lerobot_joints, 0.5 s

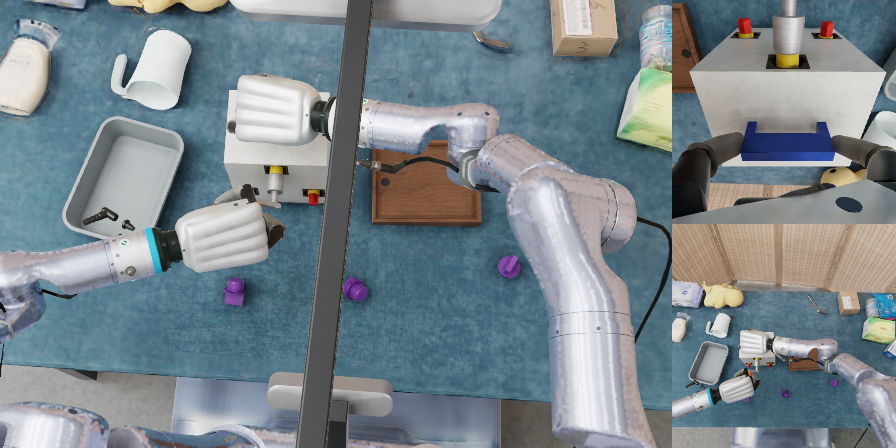R joints 94 -90 -3 -51 -110 43 10, 461 112 191, 31 2 -95, -7 100 0, 68, tips 1 90 126, -10 148 141, -17 88 82, -34 80 76, -54 84 76. L joints -4 -91 -58 -89 22 -48 171, 334 133 161, 54 -14 -83, 3 -98 19, 19, tips -10 102 118, 7 119 145, 12 80 78, 30 77 73, 48 81 67. Camera 2 -10 1221, 30 3 -95, 9 -100 0
{"right_j1.pos": 94.1, "right_j2.pos": -89.5, "right_j3.pos": -3.2, "right_j4.pos": -51.2, "right_j5.pos": -110.0, "right_j6.pos": 43.4, "right_j7.pos": 10.0, "right_grip.pos": 71, "right_thumb_x.pos": 0.7, "right_thumb_y.pos": 89.7, "right_thumb_z.pos": 126.1, "right_index_x.pos": -9.8, "right_index_y.pos": 148.2, "right_index_z.pos": 141.2, "right_middle_x.pos": -16.5, "right_middle_y.pos": 87.8, "right_middle_z.pos": 82.0, "right_ring_x.pos": -33.8, "right_ring_y.pos": 79.6, "right_ring_z.pos": 75.5, "right_little_x.pos": -53.7, "right_little_y.pos": 84.2, "right_little_z.pos": 75.6, "left_j1.pos": -4.3, "left_j2.pos": -91.3, "left_j3.pos": -58.4, "left_j4.pos": -88.6, "left_j5.pos": 22.2, "left_j6.pos": -48.4, "left_j7.pos": 171.4, "left_grip.pos": 21, "left_thumb_x.pos": -10.0, "left_thumb_y.pos": 101.5, "left_thumb_z.pos": 117.6, "left_index_x.pos": 7.5, "left_index_y.pos": 119.0, "left_index_z.pos": 145.4, "left_middle_x.pos": 12.3, "left_middle_y.pos": 80.4, "left_middle_z.pos": 77.6, "left_ring_x.pos": 30.5, "left_ring_y.pos": 76.8, "left_ring_z.pos": 72.7, "left_little_x.pos": 47.7, "left_little_y.pos": 81.3, "left_little_z.pos": 66.6}

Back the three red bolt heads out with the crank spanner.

{"right_j1.pos": 94.1, "right_j2.pos": -89.5, "right_j3.pos": -3.2, "right_j4.pos": -51.2, "right_j5.pos": -110.0, "right_j6.pos": 43.3, "right_j7.pos": 10.1, "right_grip.pos": 24, "right_thumb_x.pos": 0.7, "right_thumb_y.pos": 89.4, "right_thumb_z.pos": 126.3, "right_index_x.pos": -9.8, "right_index_y.pos": 147.7, "right_index_z.pos": 141.2, "right_middle_x.pos": -16.5, "right_middle_y.pos": 87.8, "right_middle_z.pos": 82.0, "right_ring_x.pos": -33.8, "right_ring_y.pos": 79.6, "right_ring_z.pos": 75.5, "right_little_x.pos": -53.7, "right_little_y.pos": 84.2, "right_little_z.pos": 75.6, "left_j1.pos": -3.7, "left_j2.pos": -94.1, "left_j3.pos": -57.4, "left_j4.pos": -84.5, "left_j5.pos": 23.1, "left_j6.pos": -50.2, "left_j7.pos": 173.9, "left_grip.pos": 0, "left_thumb_x.pos": -9.9, "left_thumb_y.pos": 101.2, "left_thumb_z.pos": 118.2, "left_index_x.pos": 7.5, "left_index_y.pos": 118.8, "left_index_z.pos": 145.3, "left_middle_x.pos": 12.3, "left_middle_y.pos": 80.4, "left_middle_z.pos": 77.6, "left_ring_x.pos": 30.5, "left_ring_y.pos": 76.8, "left_ring_z.pos": 72.7, "left_little_x.pos": 47.7, "left_little_y.pos": 81.3, "left_little_z.pos": 66.6}
